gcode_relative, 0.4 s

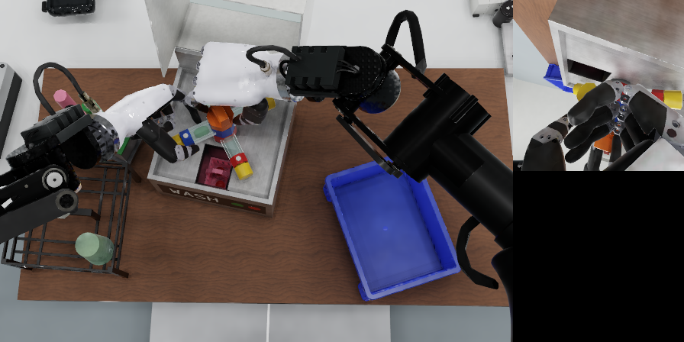R 450 82 201, -32 29 -90, 25 94 21, 36, tips -56 110 187, -63 169 204, -63 120 151, -83 124 141, -103 129 132. L 427 119 184, -14 -81 -58, 97 1 -24, 39, tips 36 109 188, 38 184 198, 43 127 147, 64 131 139, 85 135 132. Camera 159 4 976, 26 3 -96, 2 -100 -3

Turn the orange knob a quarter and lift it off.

T1 G91 G1 X0.6 Y0.2 Z-1.0 A0.0 B-0.2 C0.0 S30.6
T2 G91 G1 X1.4 Y-0.6 Z-5.8 A0.0 B-0.3 C0.0 S44.9
